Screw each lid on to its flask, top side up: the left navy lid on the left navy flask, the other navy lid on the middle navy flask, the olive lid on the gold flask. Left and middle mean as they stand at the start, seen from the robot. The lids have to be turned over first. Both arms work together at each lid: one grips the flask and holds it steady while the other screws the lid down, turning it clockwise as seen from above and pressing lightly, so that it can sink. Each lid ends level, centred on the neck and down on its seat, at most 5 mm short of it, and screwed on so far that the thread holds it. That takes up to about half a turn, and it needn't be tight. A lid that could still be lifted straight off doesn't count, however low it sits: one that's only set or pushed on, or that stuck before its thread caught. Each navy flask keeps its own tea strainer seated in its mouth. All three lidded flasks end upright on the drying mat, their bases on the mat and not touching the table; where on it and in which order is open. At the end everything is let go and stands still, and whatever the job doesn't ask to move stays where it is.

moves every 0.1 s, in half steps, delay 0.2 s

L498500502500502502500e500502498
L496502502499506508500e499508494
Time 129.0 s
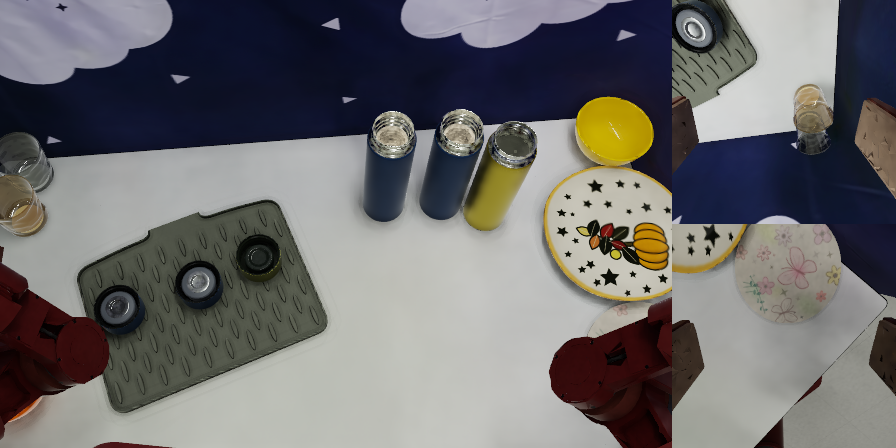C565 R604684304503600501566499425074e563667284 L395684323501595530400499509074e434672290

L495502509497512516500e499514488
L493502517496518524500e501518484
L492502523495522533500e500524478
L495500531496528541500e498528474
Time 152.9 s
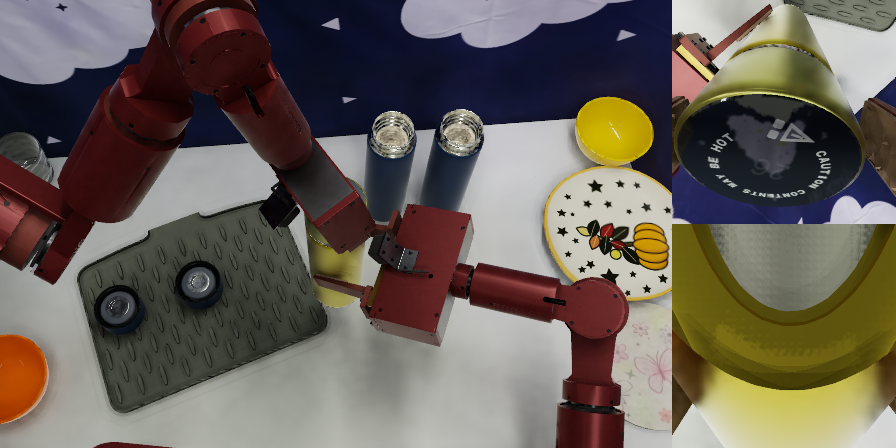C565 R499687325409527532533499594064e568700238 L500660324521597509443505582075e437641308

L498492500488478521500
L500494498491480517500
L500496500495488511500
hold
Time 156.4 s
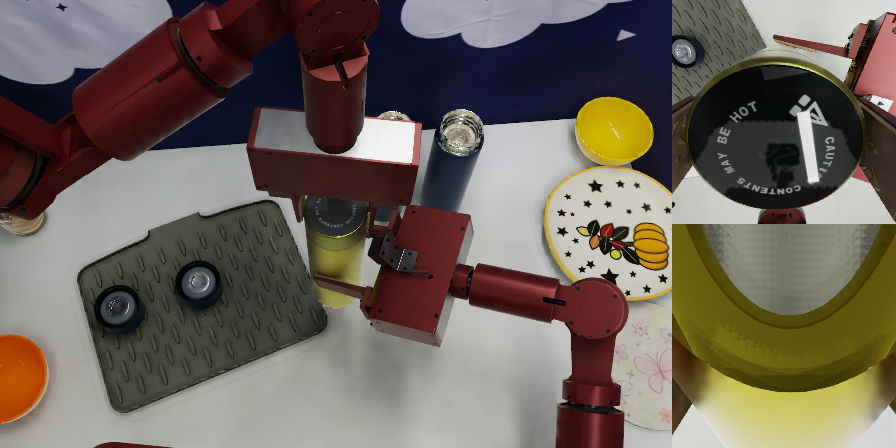C565 R499687325409527532533499594064e568700238 L501661324501600500598499479064e437619313

L500486500e510498495
L500496500e506506495
hold
hold
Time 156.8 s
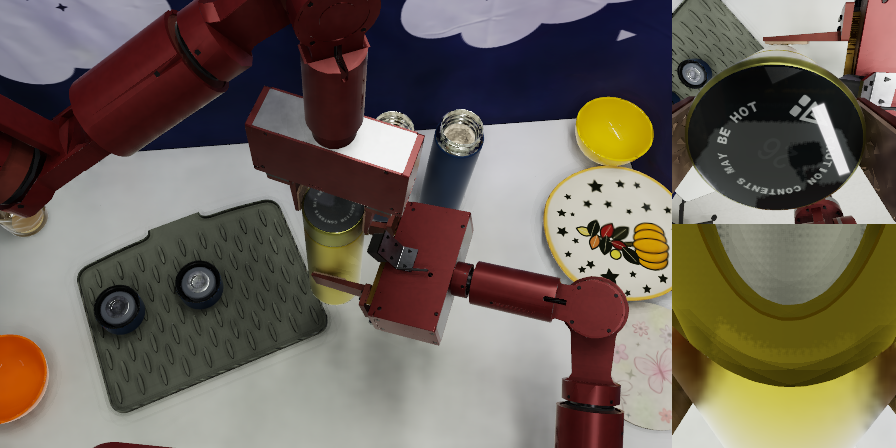C565 R498685325409525533533499594064e567700238 L500659324500600500594500465064e438617313

hold
L500500498500500500514
L500500498500500500511
L498500500500500500505
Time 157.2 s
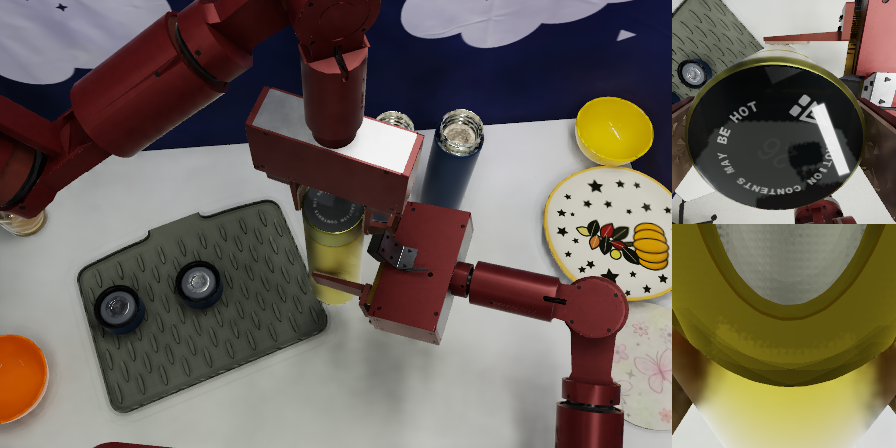C565 R498685325409526532533499594064e567700238 L500659324500600500594500466068e438618312

hold
hold
hold
hold
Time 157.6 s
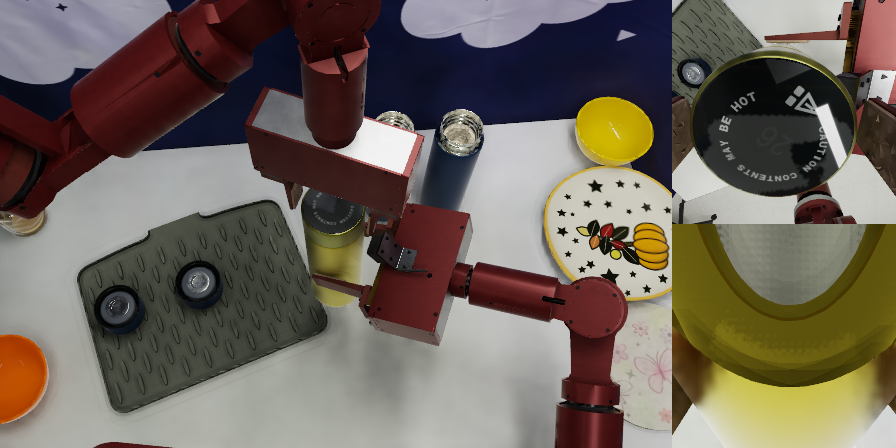C565 R498686325409527532533499594064e567700238 L500659324500600500594500466075e438617312

L500490500
L500480500
L500474500
L500472500
L500474500
L500476500
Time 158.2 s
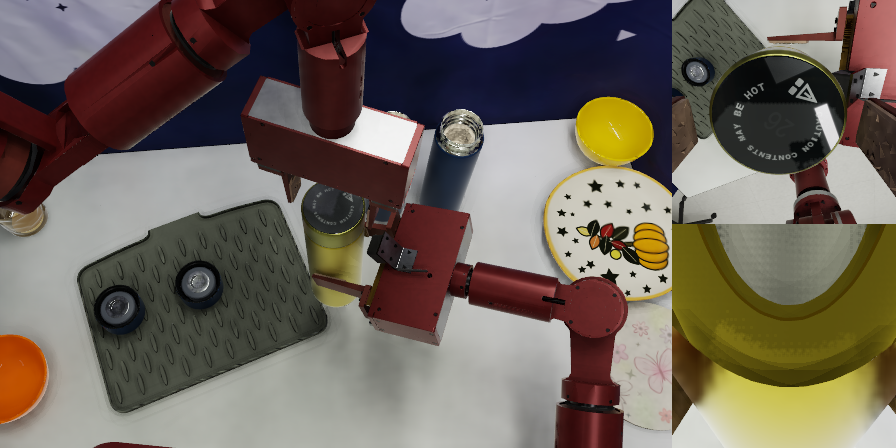C565 R498686325409526532533499594064e567700238 L500655324500600500594500466075e438615312

L500488500
hold
hold
hold
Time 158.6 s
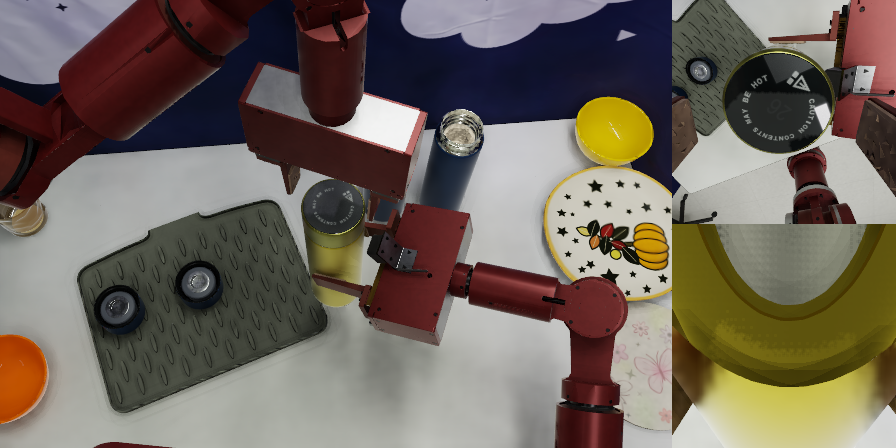C565 R498686325409526532533499594064e567700238 L500651324500600500594500466075e439612312

R493502507500502502490e498500500
R470506525501502506490e493496509
R442514545501504508490e486492521
R421526561499508510490e482490528
R412544568499510506490e479486532
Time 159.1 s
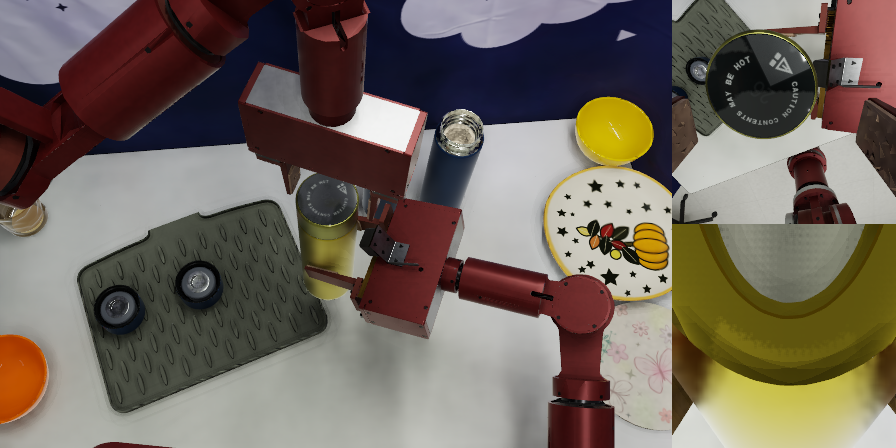C565 R493688331409523535536501593064e566699240 L500651324500600500594500466075e439612312

R416562566498512500490e479484534
R427572559500514496490e481484532
R442576549499514492490e482486528
R461566538499512490490e486488521
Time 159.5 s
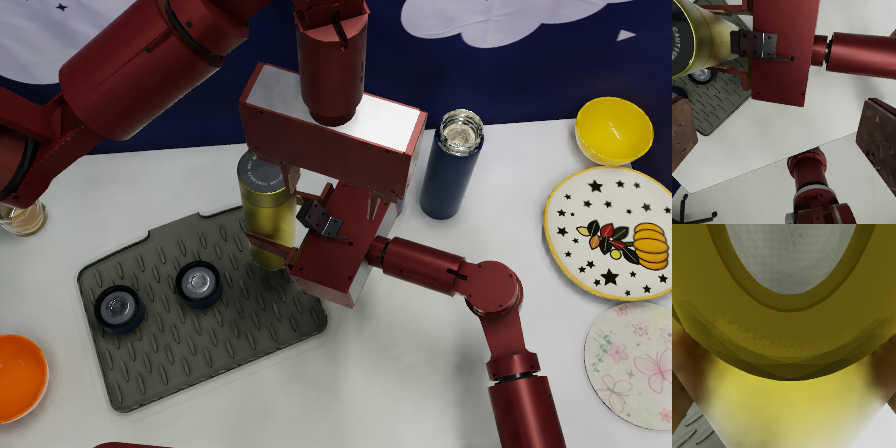C565 R475701345413522543544501590064e562696246 L500651324500600500594500466075e439612312

R480540522499508494490e491492513
R495514509e496498504
hold
hold
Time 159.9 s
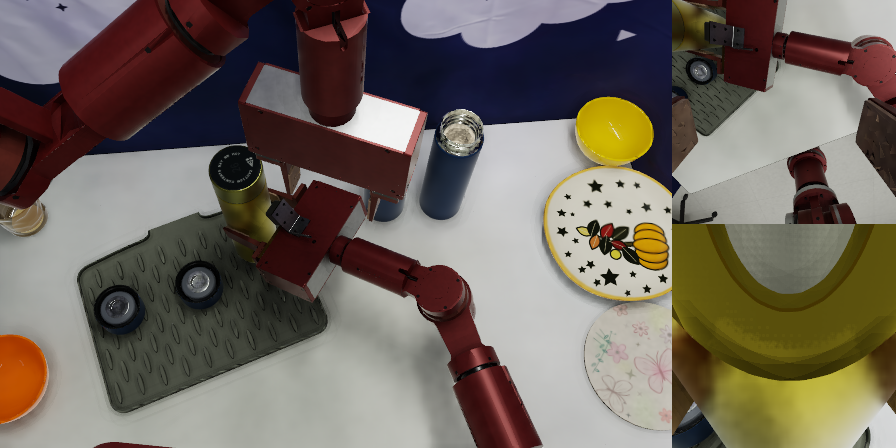C565 R470711350416526548550500587064e560695249 L500651324500600500594500466075e439612312

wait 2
R498508500
R500516500
R500518500
R500518500
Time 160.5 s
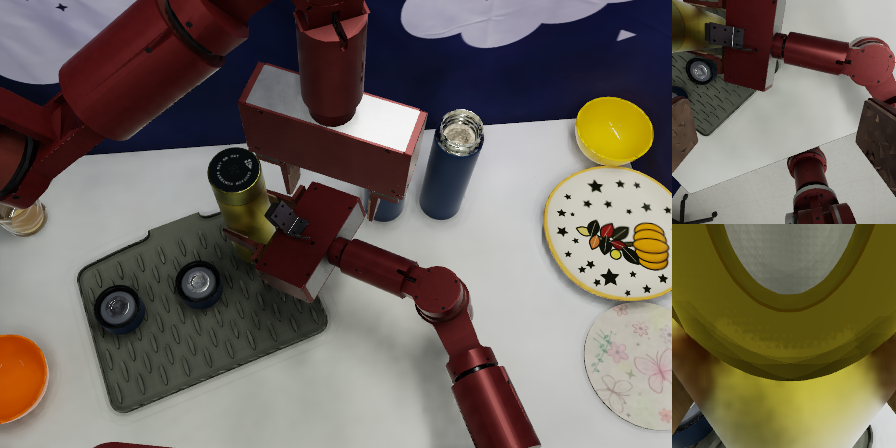C565 R469712350416526548550499587064e560694249 L500651324500600500594500466075e439612312

R500516500e517504509
R500512498e519504510
R502510500
R500510500
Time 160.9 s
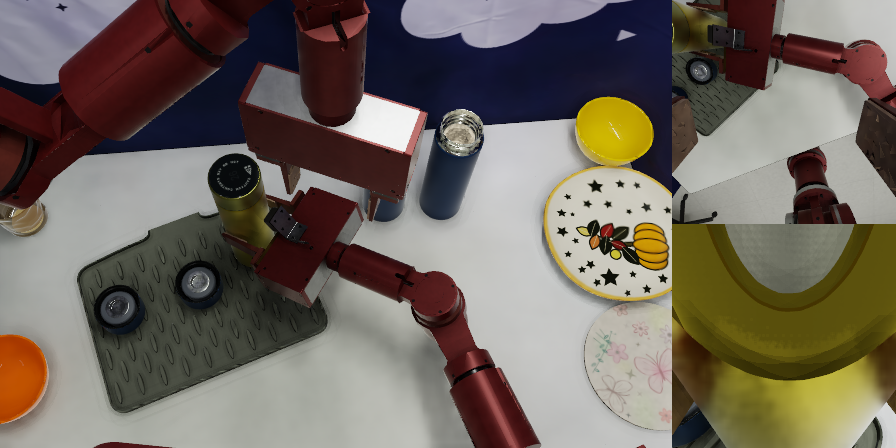C565 R469715350416526548550500587064e561695250 L500651324500600500594500466075e439612312

R500506500500500500514
R500502500500500498510
R500502500500500498505
hold
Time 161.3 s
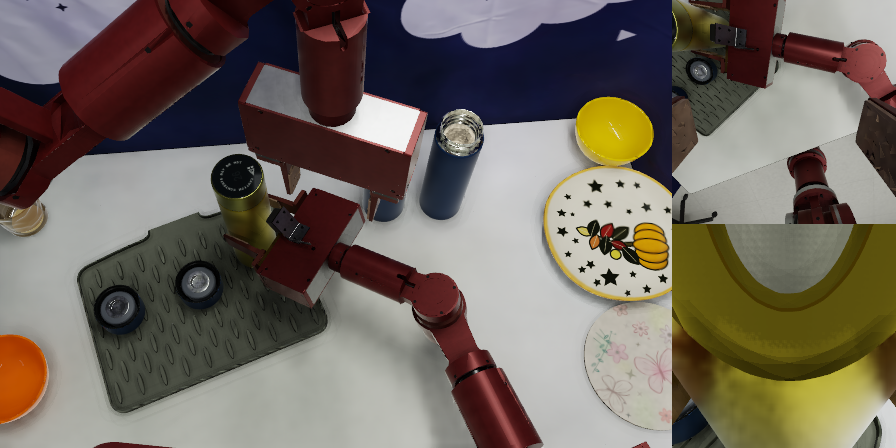C565 R469716350416526548550500587072e561695250 L500651324500600500594500466075e439612312

hold
hold
R508496495
R513492493
R517490490
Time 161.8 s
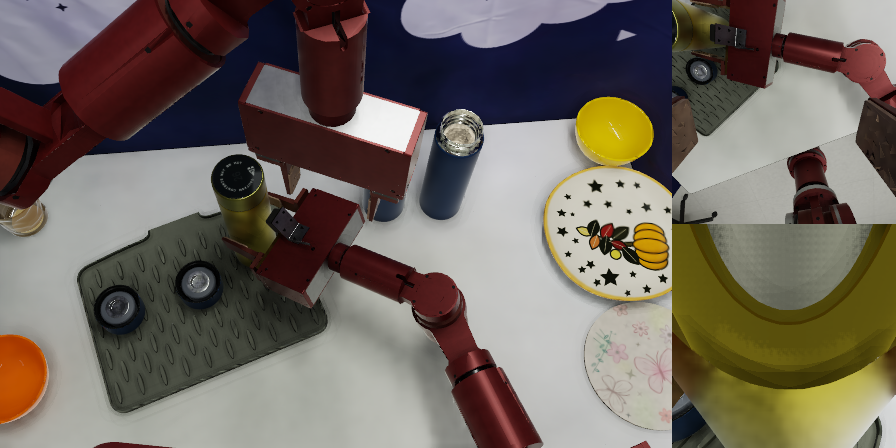C565 R469715350416526548550499587076e563695250 L500651324500600500594500466075e439612312

R519488488e534512497
R519484488e536512499
R519486490
R519484492
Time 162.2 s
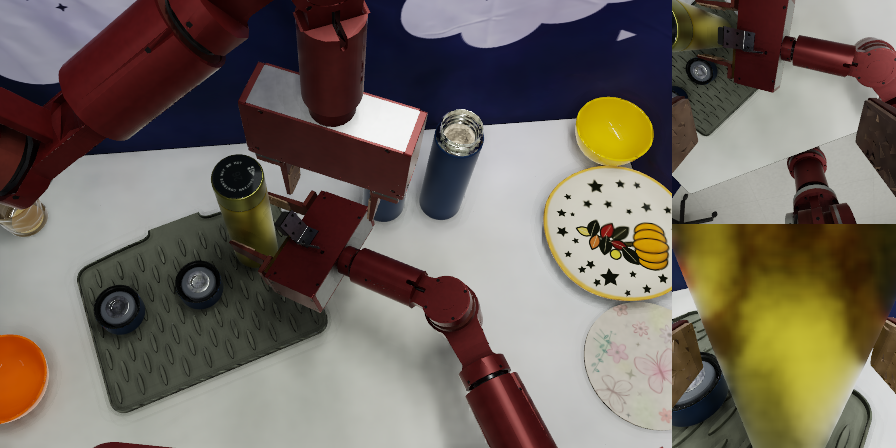C565 R473713348416526548550500587076e566697249 L500651324500600500594500466075e439612312

R517482490
R517482490
R517484490
R517484490
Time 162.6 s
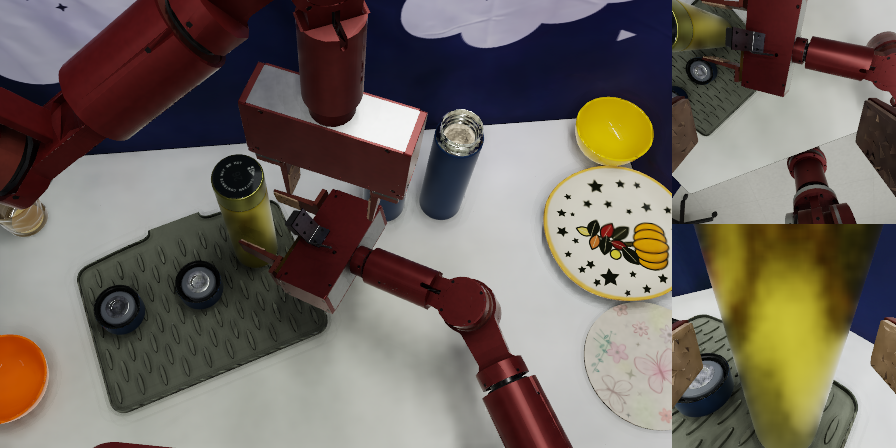C565 R477708345416526548550499587076e571699247 L500651324500600500594500466075e439612312

R517482490
R515484491
R513486493e520504498
R508494495e516502503
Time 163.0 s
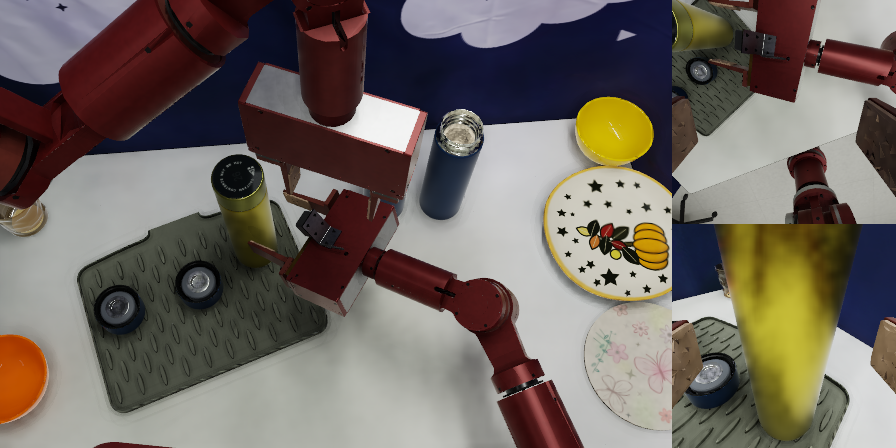C565 R480704343416526548550499587076e574700246 L500651324500600500594500466075e439612312

hold
hold
hold
hold
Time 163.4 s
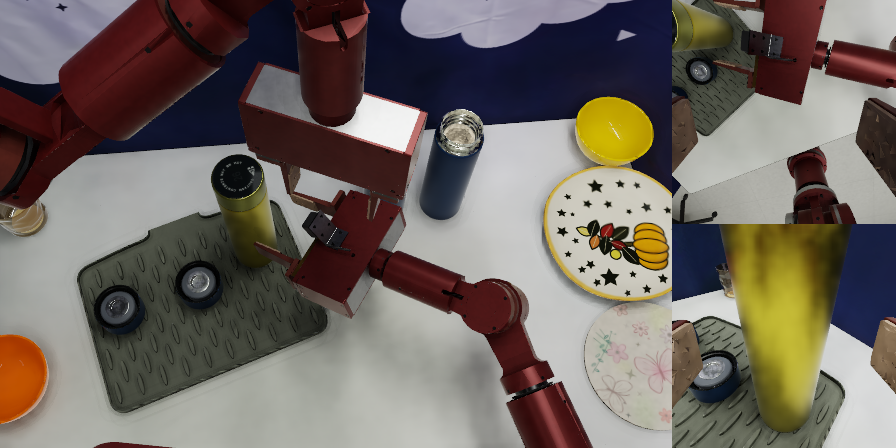C565 R481704343416526548550499587076e579700245 L500651324500600500594500466075e439612312

R530518503496500498500e516504495
R607558504489500495500e555510481
R688588495487500493500e597514463
R727586481487500493500e616510449
R708558471489500495500e606502452
R640530475496500496500e571498465
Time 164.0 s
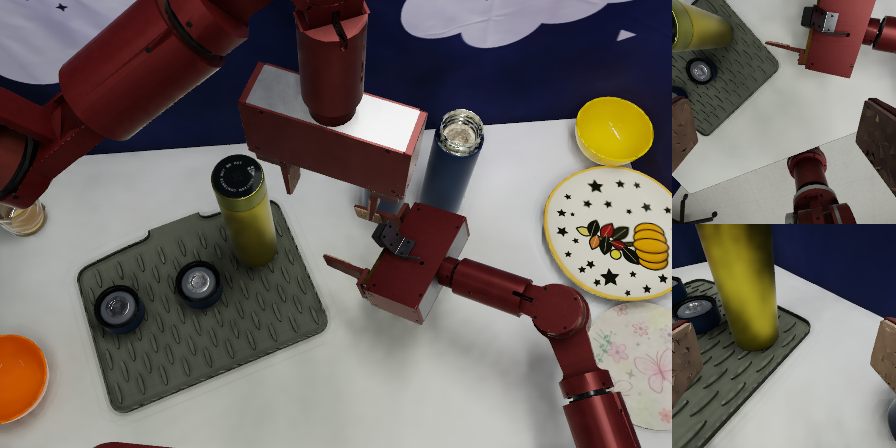C565 R510716342417533546549503587076e589702241 L500651324500600500594500466075e439612312

R555512489e529498485
R510502497
hold
hold
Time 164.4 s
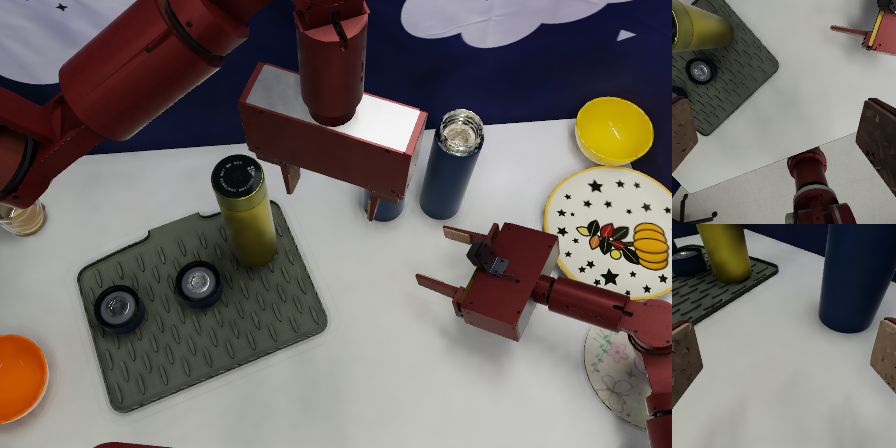C565 R534722339418536545550505587075e603702236 L500651324500600500594500466075e439612312

hold
R534490545506510503500e505496516
R604470627517530511500e514486547
R621464638519534510500e517482551
R560480565509518505500e508490525
R511496511
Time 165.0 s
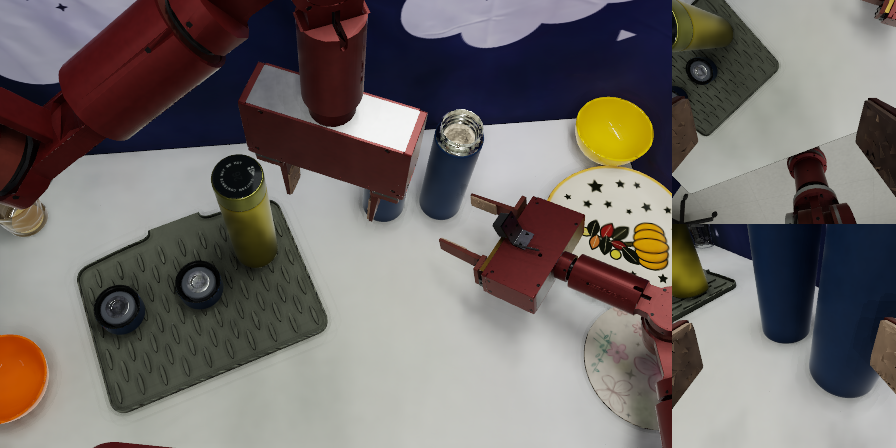C565 R547719354423528558560500580075e604700240 L500651324500600500594500466075e439612312

hold
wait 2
L498504502500498502500e502502500
L493520509503494506500e502512500
L485542515505488510500e502528502
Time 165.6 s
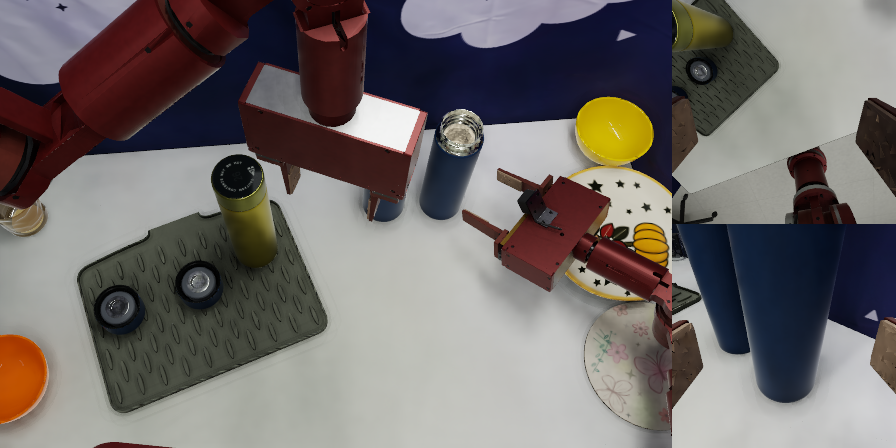C565 R552717360426526562564500576075e605699243 L500651324500600500594500466075e439613312

L478560522509482511500e500544502
L470576525511476515500e500556500
L464588525514472519500e502566496
L460596524516470521500e503574492
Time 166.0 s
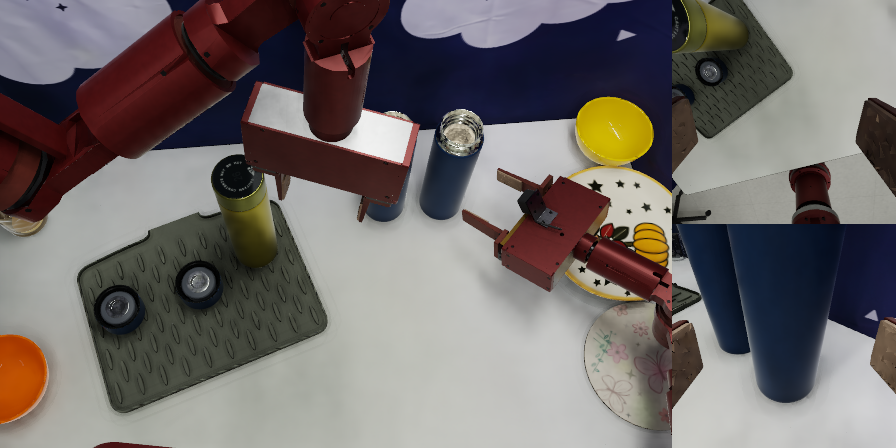C565 R552717360426526562564500576075e605699243 L496663328491599506597510480075e439621311

L456600520520470520500e501582488
L453602514522468520500e498586482
L452600506524468520500e500588476
L452592500528470518500e499588470
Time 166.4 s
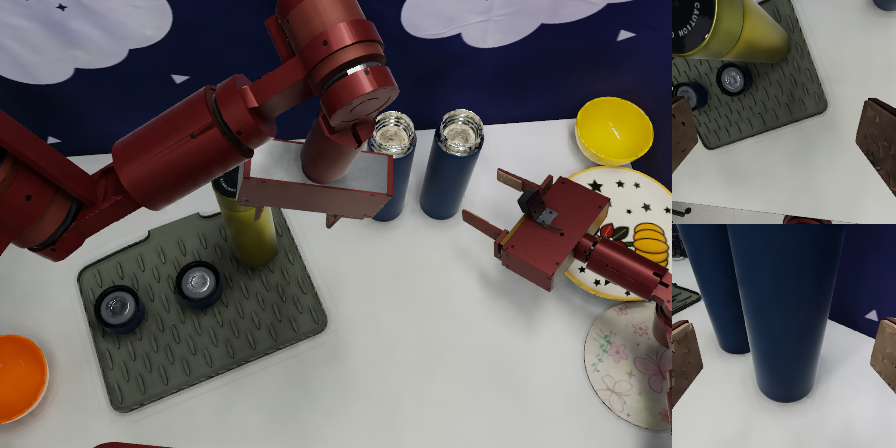C565 R552717360426526562564500576075e605699243 L487682333475596515597525503075e439635309

L453586492528472516500e499588464
L459578486528474516500e500582460
L462568479529474513500e500576456
L466558477529476509500e498570454
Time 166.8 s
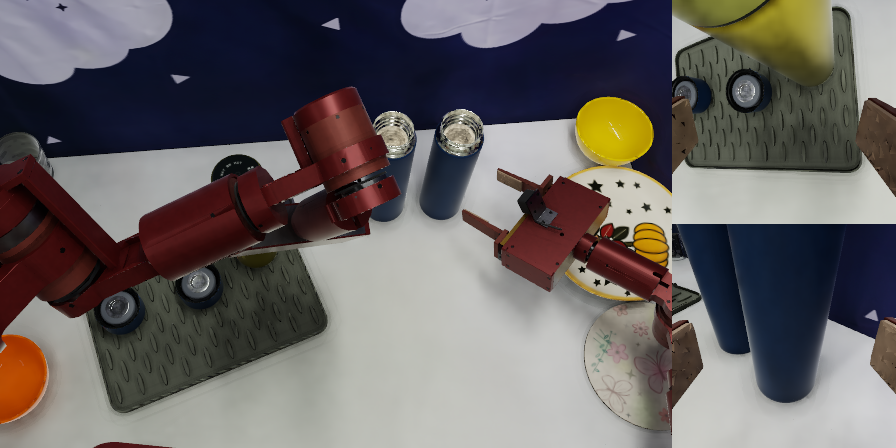C565 R552717360426526562564500576075e605699243 L476703333456585528588534535075e439656302

L472548474527480506500e496564454
L475538472524484504500e496554456
L480532474520486504500e497544462
L484524477516488503500e499534468
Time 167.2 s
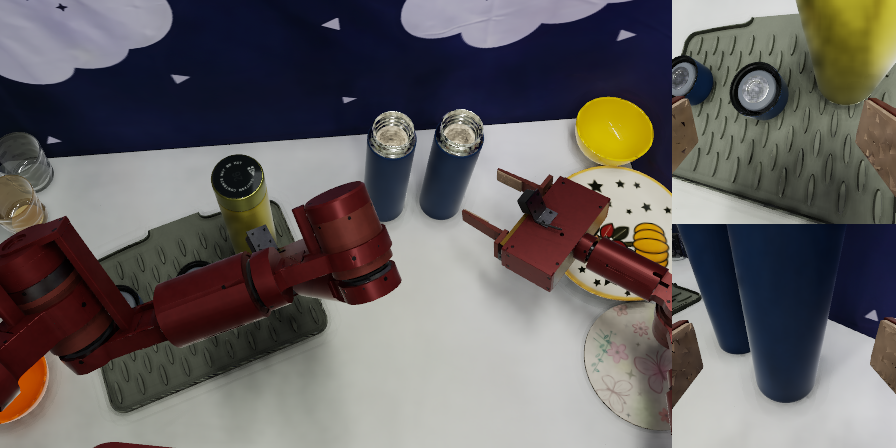C565 R552717360426526562564500576075e605699243 L469713328447576537579528555075e439669293

L490514483512492501500e498524474
L495508488508496501500e499514486
L498504496e499506494
hold
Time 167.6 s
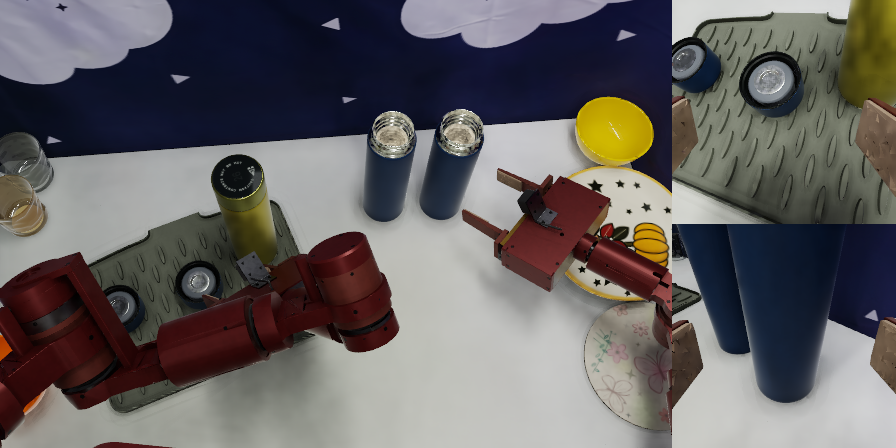C565 R552717360426526562564500576075e605699243 L467717324443571541574524563075e438675287

hold
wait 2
L498504500e498504496
L494516505508498501500e495516486
L487530507516498503500e491530471
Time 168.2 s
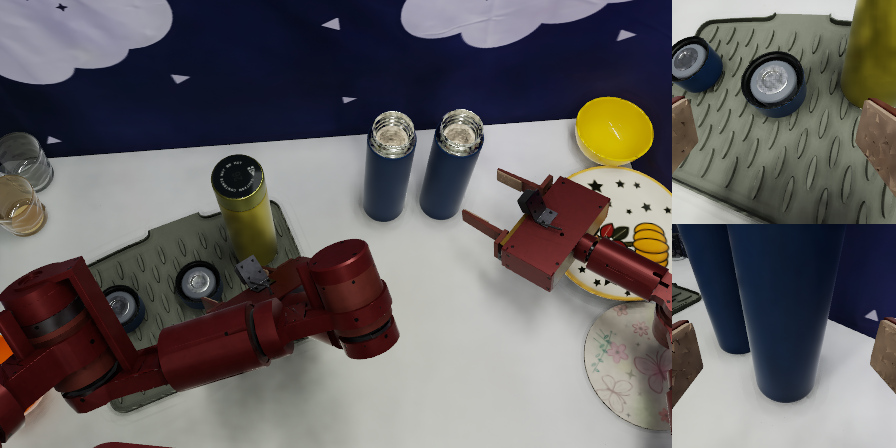C565 R552717360426526562564500576075e605699243 L467717324442570541574524563075e438676286

L480540506522498504500e486542457
L476546504527500506500e485548445
L474546500531502507500e482552433
L476540496533506507500e481550427
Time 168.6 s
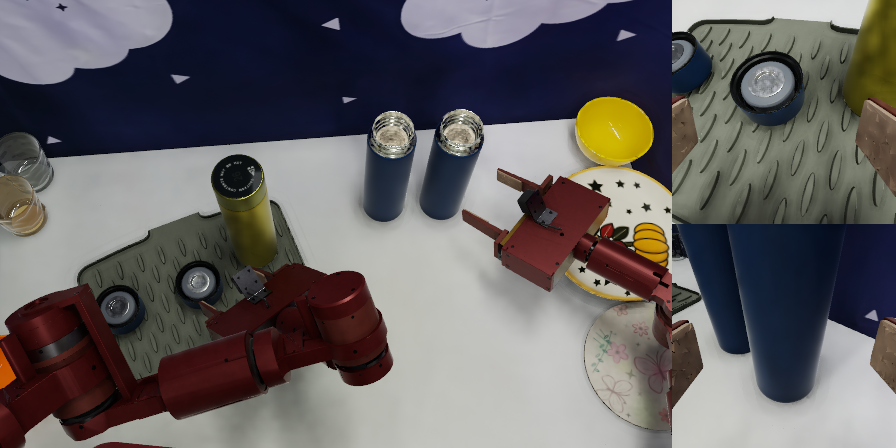C565 R552717360426526562564500576075e605699243 L463725326440561552573515567075e436684277

L481532490531510509500e481546423
L486524483529512509500e483538423
L494516478525514510500e484532429
L498510478519514508500e486524439
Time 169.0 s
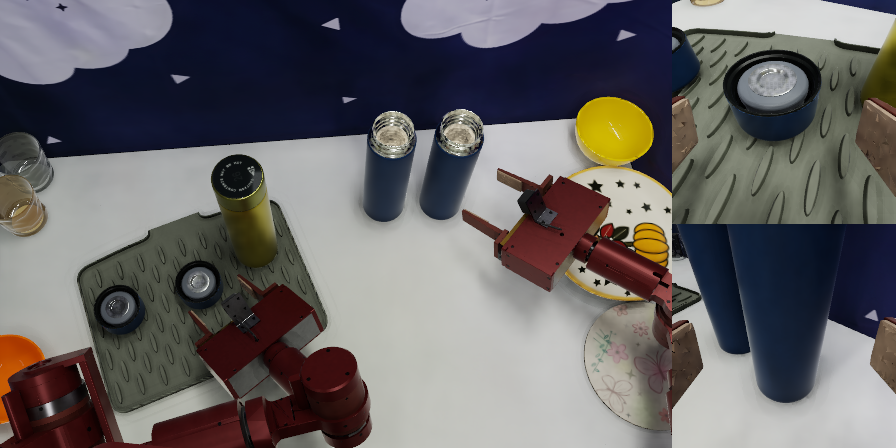C565 R552717359426526562564500576075e605699243 L459731325441545567576504565075e433693264

L502506482514512505500e488516451
L503504488508506503500e493508470
L501502494e499502490
hold
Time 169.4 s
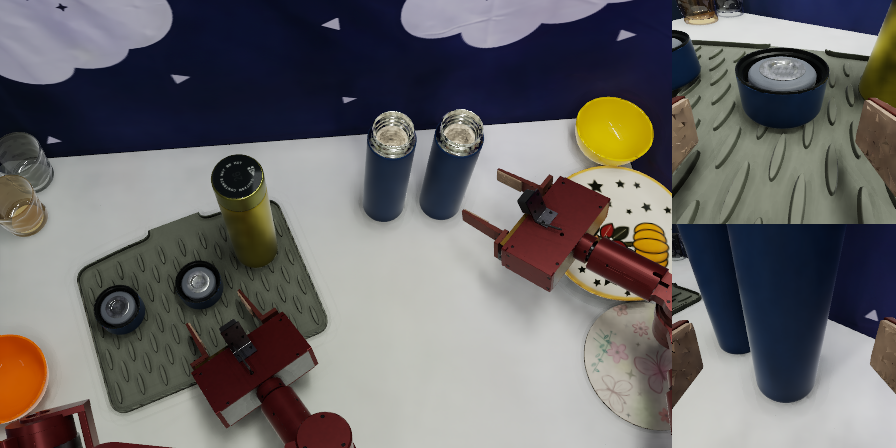C565 R552717359426526562564500576075e605699243 L459733321445532577581500558075e430697252

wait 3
R495500507 L499504506
R487500511 L497508512
R483498516 L494506519
R479500516 L490504521e500504476
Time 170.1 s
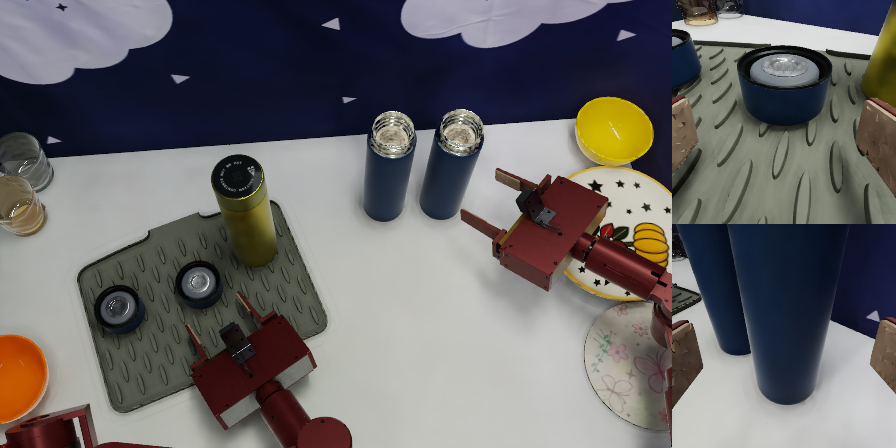C565 R551717360426525562564500577075e605699243 L459734321445531577582500558075e430698251

R479500516 L488504521e499506468
R480500518 L486506517
R480498518 L486504519
R480498518 L486504521
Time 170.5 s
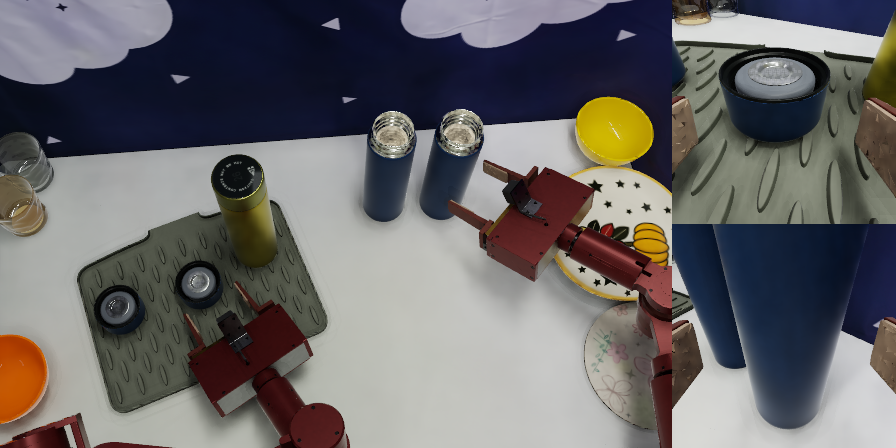C565 R547717364426525562564500576075e602699247 L457735326445531578582500558075e430698249

R479500516 L486504521e495504490
R479500516 L486502519e495504486
R481500516 L485504515
R483498514 L488504517
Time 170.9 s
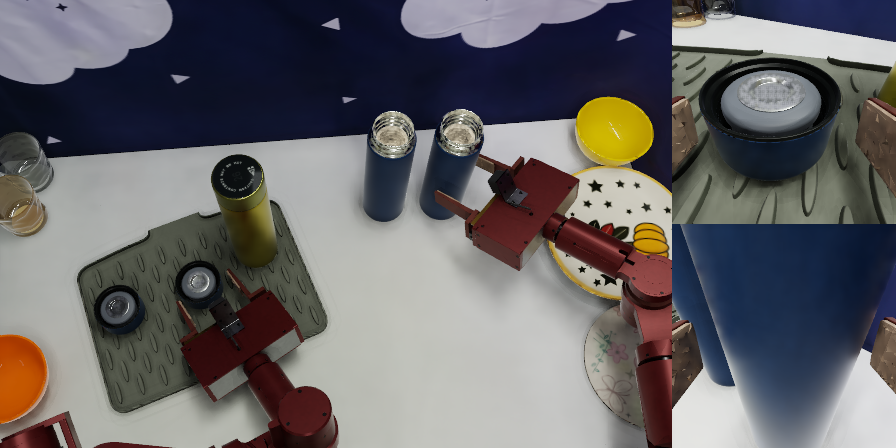C565 R542717368426525562564500576075e599698251 L453736331445531578582500558075e428699249

R485498511 L489502515
R487500511 L491500513
R495500507 L497500506
hold
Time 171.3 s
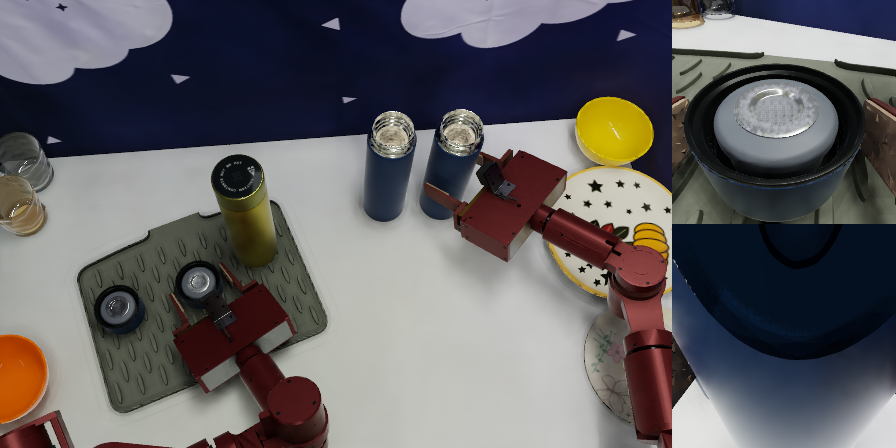C565 R539717370426525562564500576075e597697253 L451736334445531578582500558075e427699250

R500500500500500500460 L500500500500502500460
R500500500500500500460 L500500502500502500460
R500500500500500500460 L500500500500500500460
R500500500500500500460 L500500500500500500460
